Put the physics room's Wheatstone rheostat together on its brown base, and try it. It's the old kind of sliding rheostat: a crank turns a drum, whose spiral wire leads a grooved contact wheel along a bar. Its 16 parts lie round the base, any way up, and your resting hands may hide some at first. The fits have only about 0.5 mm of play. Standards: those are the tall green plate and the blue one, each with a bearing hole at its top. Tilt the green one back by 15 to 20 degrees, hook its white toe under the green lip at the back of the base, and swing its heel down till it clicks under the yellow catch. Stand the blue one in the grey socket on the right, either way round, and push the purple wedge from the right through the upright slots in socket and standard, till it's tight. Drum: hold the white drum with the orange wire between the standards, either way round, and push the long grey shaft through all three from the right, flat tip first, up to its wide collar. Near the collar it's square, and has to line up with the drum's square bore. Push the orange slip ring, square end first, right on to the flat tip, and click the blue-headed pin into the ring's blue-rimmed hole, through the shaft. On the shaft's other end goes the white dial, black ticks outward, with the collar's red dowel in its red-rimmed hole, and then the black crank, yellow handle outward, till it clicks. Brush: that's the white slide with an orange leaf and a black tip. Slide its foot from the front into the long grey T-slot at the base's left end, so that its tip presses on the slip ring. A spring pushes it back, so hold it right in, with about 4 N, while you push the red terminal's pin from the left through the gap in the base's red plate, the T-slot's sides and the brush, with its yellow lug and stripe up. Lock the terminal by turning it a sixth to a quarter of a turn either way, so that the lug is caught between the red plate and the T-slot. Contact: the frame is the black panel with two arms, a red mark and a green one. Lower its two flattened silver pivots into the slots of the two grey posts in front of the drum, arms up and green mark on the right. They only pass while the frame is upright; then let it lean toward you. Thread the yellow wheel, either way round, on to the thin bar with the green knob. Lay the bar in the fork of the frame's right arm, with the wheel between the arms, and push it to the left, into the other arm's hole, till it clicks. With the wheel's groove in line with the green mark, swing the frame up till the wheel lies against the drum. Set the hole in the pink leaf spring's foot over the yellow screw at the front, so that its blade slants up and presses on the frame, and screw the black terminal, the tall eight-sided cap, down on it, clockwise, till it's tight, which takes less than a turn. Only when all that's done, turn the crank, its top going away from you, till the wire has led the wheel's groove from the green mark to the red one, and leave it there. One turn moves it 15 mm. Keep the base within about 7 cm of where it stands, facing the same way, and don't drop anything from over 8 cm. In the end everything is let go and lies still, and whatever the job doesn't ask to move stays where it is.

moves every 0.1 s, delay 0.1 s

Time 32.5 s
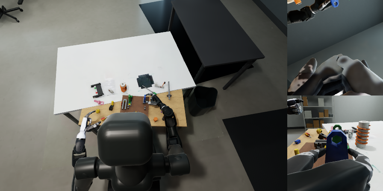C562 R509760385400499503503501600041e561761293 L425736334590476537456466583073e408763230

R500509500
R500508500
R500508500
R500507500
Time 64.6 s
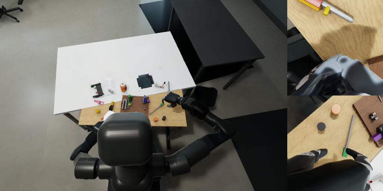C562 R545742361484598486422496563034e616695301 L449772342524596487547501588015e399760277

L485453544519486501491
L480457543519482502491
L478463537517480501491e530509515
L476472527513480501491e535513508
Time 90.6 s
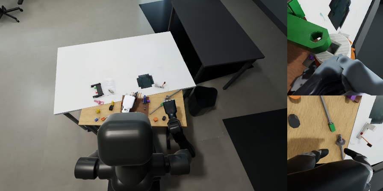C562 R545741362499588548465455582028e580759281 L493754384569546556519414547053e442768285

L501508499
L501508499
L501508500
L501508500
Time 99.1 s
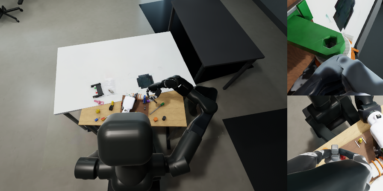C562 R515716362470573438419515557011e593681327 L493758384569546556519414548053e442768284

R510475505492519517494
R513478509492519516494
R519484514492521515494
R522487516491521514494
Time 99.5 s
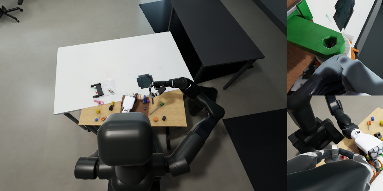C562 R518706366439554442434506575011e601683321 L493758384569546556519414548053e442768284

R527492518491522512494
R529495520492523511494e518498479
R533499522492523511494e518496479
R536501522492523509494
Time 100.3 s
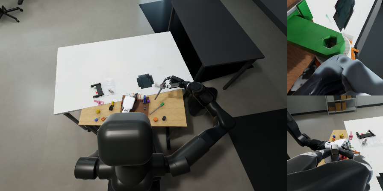C562 R541703384403518485488516598011e612684307 L493758384569546556519414548053e442768284

R546516517491523507494
R545516516491523508494
R544520513490523508494
R542525510489523508494
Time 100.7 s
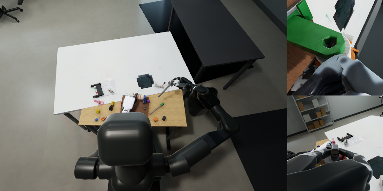C562 R557708392401507515516529594011e616684302 L493758384569546556519414548053e442768284

R538527508489522510494e505499490
R535528506488521511494e504498493
R529528504488520510494
R523524504490519512494
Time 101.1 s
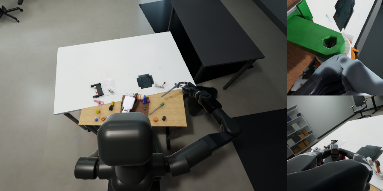C562 R571720395410498543537549579011e617686299 L493758384569546556519414548053e442768284

R516528501489518514494
R511533499487517515494
R503534496487515516494
R498534495487514516494e498511503
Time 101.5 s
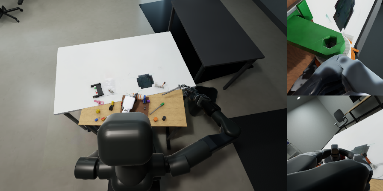C562 R578728396423492563543567561011e618689298 L493758384569546556519414548053e442768284

R493535492486512517494e498511503
R490534491485511517494
R486532489486511518494
R483532487486510518494
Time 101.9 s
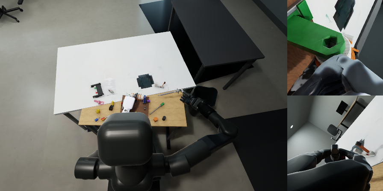C562 R577741393439489578533586538011e617693299 L493758384569546556519414548053e442768284

R478532484485509519494
R476531483484508519494
R475525484486506517494
R475521485488505515494e497525497
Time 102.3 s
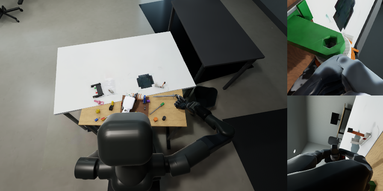C562 R570752387452494587513598514011e617699299 L493758384569546556519414548053e442768284

R476514490492504511494e496525497
R476512492494503508494
R479509495496501504494
R482503499
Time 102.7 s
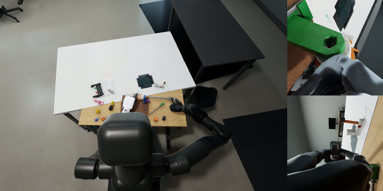C562 R561758383457498590500600502011e615706299 L493758384569546556519414548053e442768284

R489499501e496515499
R494499501e497513498
R496501500
R498504499
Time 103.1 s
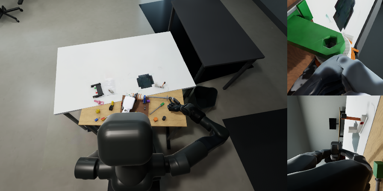C562 R559757384457497590499600503011e614709299 L493758384569546556519414548053e442768284

R498502499
hold
hold
hold
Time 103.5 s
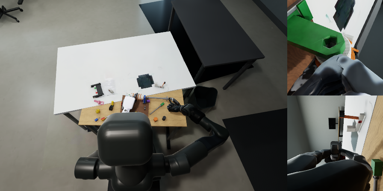C562 R558758383457498590499600502011e614710299 L493758384569546556519414548053e443768284

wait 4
R502502501 L501498500499498497490
R503504502498500501494 L502497500499497494490
R504506502 L503497499499498495490
R504505502498500501494e497512497 L501498499
R501503501e498512497
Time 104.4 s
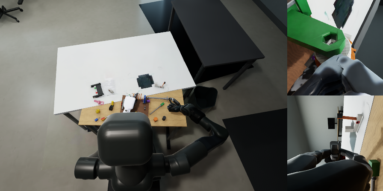C562 R559759384456499590499600500011e614711299 L494757384570544557514414549053e445768283

R500503500
R499503498
hold
hold
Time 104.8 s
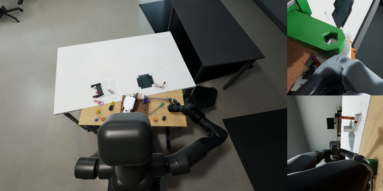C562 R559760383457500590498600499011e613713298 L494756384570543557514414549053e445768283

R501498501
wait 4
R499498501499499501494 L500502501500500497490
R498496502499498502494 L501503501500500495490
R499497502 L501502501500500497490
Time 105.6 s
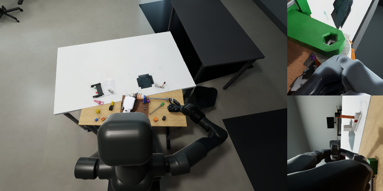C562 R559760383456500590498600499011e613713298 L494756384571541557511413549053e445768283

R500497502e499505499 L502501500
R499498501e499505498
hold
R499503499
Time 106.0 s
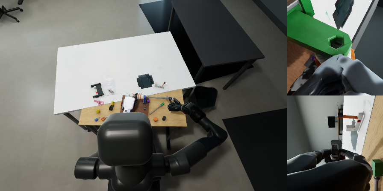C562 R559758384455499589496600499011e613714298 L494758384571541557510414550053e446768283

hold
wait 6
L500499500501501502490
L501497499501501503490
L500496499501501504490
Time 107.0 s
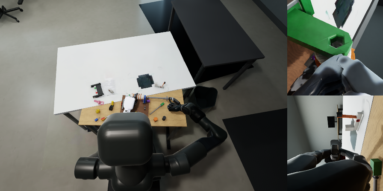C562 R559759384455499589496600499011e613714298 L494757384571541557510413549053e446768283

L500496500501502505490
L500498500501502504490
hold
hold
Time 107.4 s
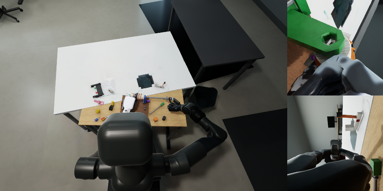C562 R559759384455499589496600499011e613714298 L494756384571543556514414548053e444768284

hold
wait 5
R499500498
R498500497
R497501498
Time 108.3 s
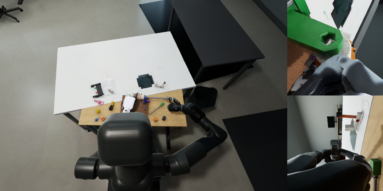C562 R558759384455500589496600499011e613714298 L494756384570543556515414548053e444768284

R495500500e496513497
R494500501e494516498
R491501501
R490502499
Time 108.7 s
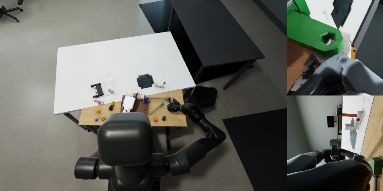C562 R557759384455500589497600499011e612717298 L494756384570543556515414548053e444768284

R492500501
R493499501e495511500
R493498502e494512500
R492500501
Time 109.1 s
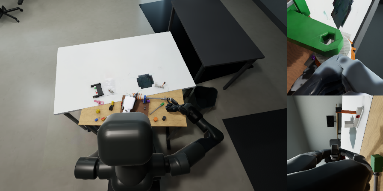C562 R554759384455500589497600499011e610720298 L494756384570543556515414548053e444768284

R492501500
R493499501
R492498501
R490498501
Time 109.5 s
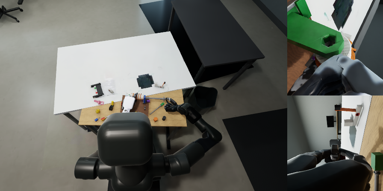C562 R552760384455500590497600498011e609722298 L493757384570544556515414548053e444768284

R490499500
R488498501 L502500499
R486497501 L502500499
R485497501 L502500499
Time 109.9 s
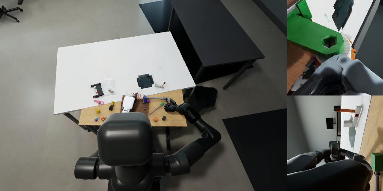C562 R552760385458501591498600498011e608723299 L493757384570544557515414548053e443768284

R483497500 L502500499
R481497499 L502500499
R500500500500500500494
R500500500
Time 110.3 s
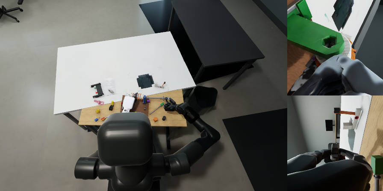C562 R552760385459501591499600498011e607723300 L493757384570544557515414548053e443768284

R498500499
R497499499
R497499499
R499499498
R501498497
R502497497500498502494
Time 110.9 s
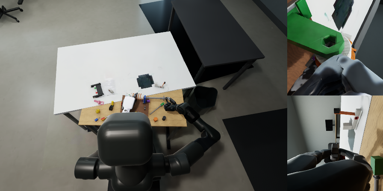C562 R553760385459502591500600498011e608723299 L494757384570544556516414548053e444768284

R503496497501497502494
R503496497501498502494 L498500501
R504496497501498502494 L497500501
R503497498 L497500501
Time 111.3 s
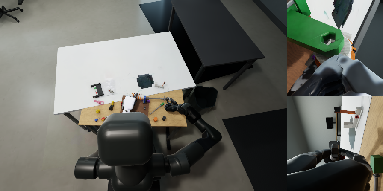C562 R553760384456500590497600498011e609722298 L494757384570544556516414548053e444768284

R502497499 L497500501
R502498500 L497500501
R501498500 L498500501
R501498500 L498500501
R501498500 L498500501
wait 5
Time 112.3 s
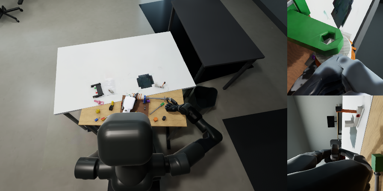C562 R554759384455499589497600499011e609722298 L494756384570544556516414548053e444768284

L499501500499499499490
L498502500499498498490
L498503501499498497490
L498503501499498497490
L499503500
hold
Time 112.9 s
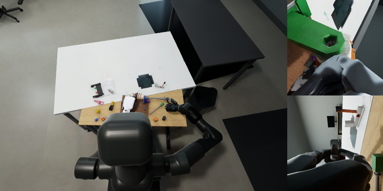C562 R554759384455499589497600499011e609722298 L493757384570543557513414549053e445768284

hold
hold
hold
hold
hold
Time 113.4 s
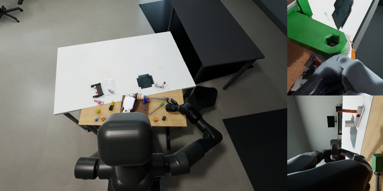C562 R554759384455499589497600499011e609722298 L493757384570542557512414549053e445768283

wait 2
R499500499
R497500499
R495499499500501499494
R493499498
R492500499
R491501499
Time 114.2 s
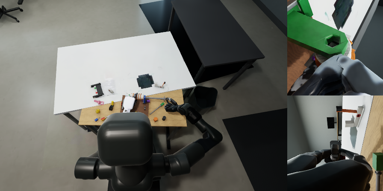C562 R553759383457500590497600499011e609722298 L493757384570542557512414549053e445768283

R490501500
R490501500
R488500500
R486500500
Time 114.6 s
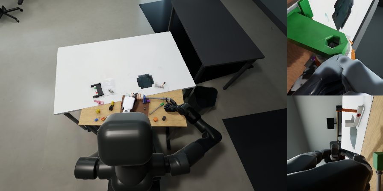C562 R552759384458500591498600499011e609723298 L493757384570542558511414549053e445768283

R484500500
R483500500
R480500498500497501494
R479499498500497502494
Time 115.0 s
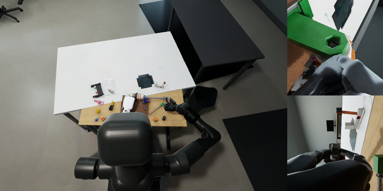C562 R552759385461500592499600499011e608723299 L493757384570542558511414549053e445768283

R500500500500500500494
R500500500
R498500499
R497501499
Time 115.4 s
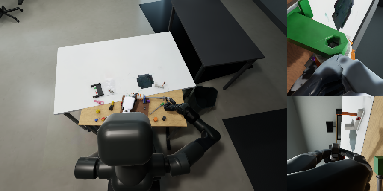C562 R552759385461501592499600499011e608723299 L493757384570542558511414549053e445768283

R496500499
R498500497
R501500496500497501494
R502500495500496502494
R503501494499496502494
R502501496
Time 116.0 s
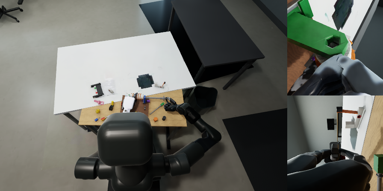C562 R553759384457500590497600499011e609723298 L493757384570542558511414549053e445768283

R502501498
hold
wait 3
L502498501500501498490
L505497501500502497490
